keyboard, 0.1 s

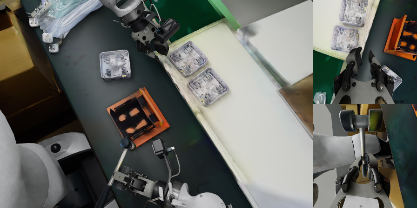R -104 637 10, -92 22 33, 20 98 -7, 10. L 10 665 381, 50 75 -44, -67 1 -75, 18. Camera 767, 0 95 31, 100 0 0

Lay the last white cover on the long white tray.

R> x10 L> a11 f4 s2 q4
